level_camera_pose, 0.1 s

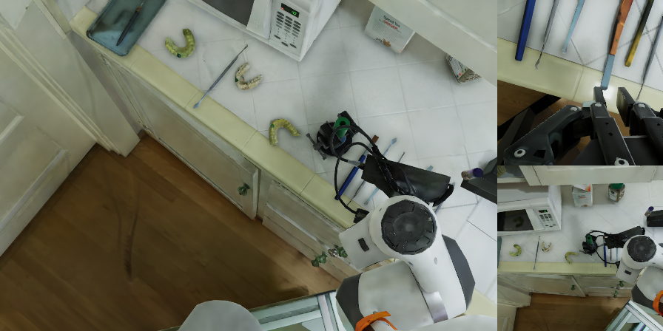R 264 1012 130, 19 97 14, 93 -13 -33, 19. Camera 1107, 0 97 24, 100 0 0
R566753283519597514593487467019

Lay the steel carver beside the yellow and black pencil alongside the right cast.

R583761287520594526587495451019
